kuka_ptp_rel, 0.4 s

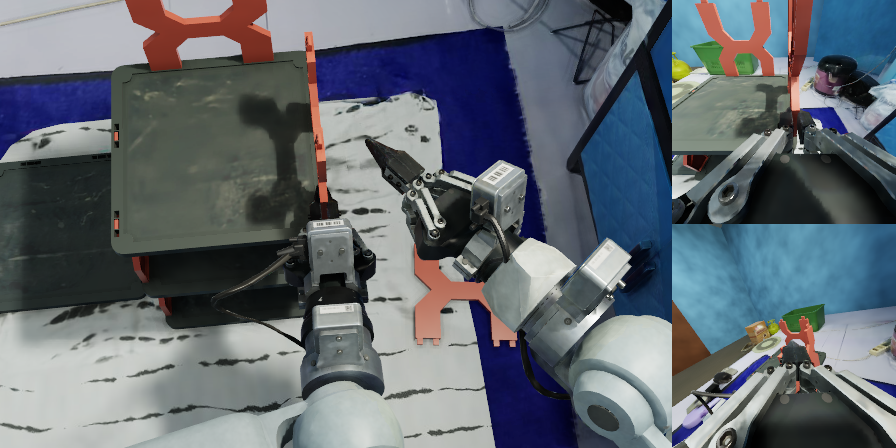R joints -74 62 7 130 36 -17 3, 447 5 511, 80 60 -4, 58 -78 -25, 0. L joints 36 -54 49 -117 -50 1 -77, 476 51 357, 95 -2 -32, -2 -100 1, 6. Camera 109 79 1188, 37 -4 -93, -12 -99 0

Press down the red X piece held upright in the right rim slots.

R: PTP_REL {A1 4.35, A2 3.59, A3 -2.94, A4 -2.73, A5 -0.12, A6 -2.58, A7 1.19}
L: GRIP(0.0)
